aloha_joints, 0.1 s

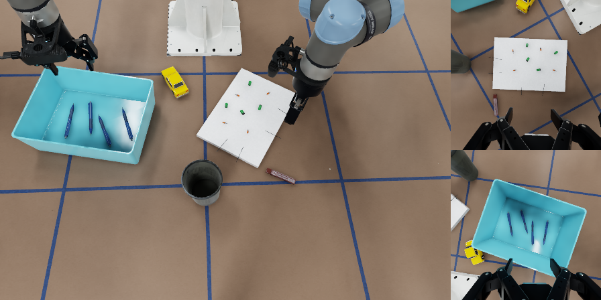R joints 35 -90 131 -91 112 56, 319 -348 167, 0 0 -100, 14 -99 0, 87. L joints -39 -116 -109 -87 -117 59, 437 236 131, 0 0 -100, -85 53 0, 88. Camera 847 -9 802, -41 7 -91, 6 100 5
[-0.676, -2.017, -1.895, -1.511, -2.034, 1.022, 1.00, 0.602, -1.567, 2.280, -1.587, 1.954, 0.977, 1.00]

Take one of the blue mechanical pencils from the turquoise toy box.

[-0.674, -2.017, -1.892, -1.513, -2.033, 1.022, 0.95, 0.602, -1.567, 2.280, -1.587, 1.954, 0.977, 0.95]
